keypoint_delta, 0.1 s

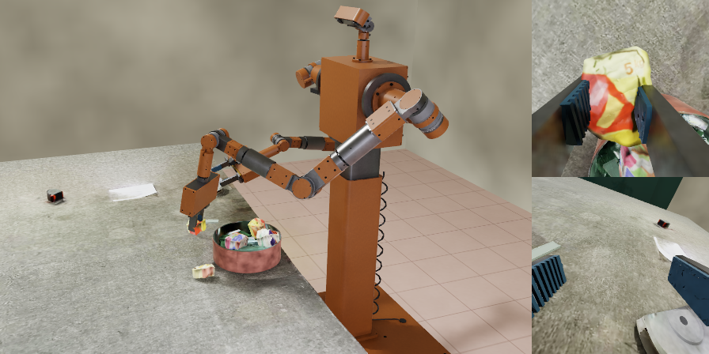R -183 774 2128, -88 33 -33, -43 -27 86, 88. L -224 771 1670, -19 98 9, 38 -1 92, 28. Camera 888, 0 34 94, 100 0 0

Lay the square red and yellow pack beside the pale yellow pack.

R500500500500500500500500500 L486562484487502467512500518
